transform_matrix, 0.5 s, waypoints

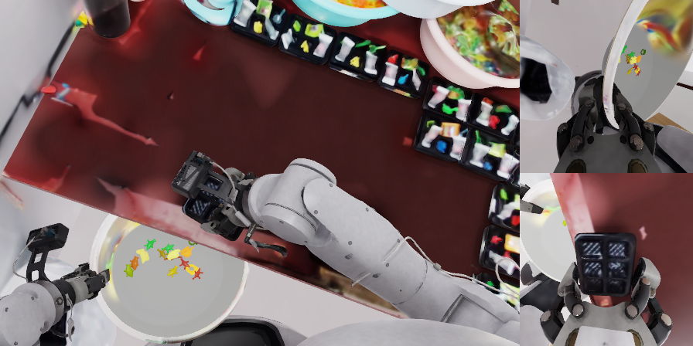R 340 92 49, 20 35 -91, 86 -51 0, 99. L 230 304 -79, 33 -46 -83, 13 -85 52, 7. Camera 151 193 854, 29 -21 -93, -6 -98 20
right matrix: 0.469 0.859 0.205 0.340 0.785 -0.512 0.351 0.092 0.406 -0.004 -0.914 0.049; gripper: 0.099
left matrix: 0.935 0.130 0.329 0.230 0.278 -0.846 -0.456 0.304 0.219 0.518 -0.827 -0.079; gripper: 0.007

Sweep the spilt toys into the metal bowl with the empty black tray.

right matrix: 0.666 0.688 0.288 0.313 0.630 -0.726 0.276 -0.053 0.399 -0.002 -0.917 0.052; gripper: 0.096
left matrix: 0.935 0.129 0.330 0.230 0.278 -0.846 -0.456 0.303 0.220 0.518 -0.826 -0.079; gripper: 0.000
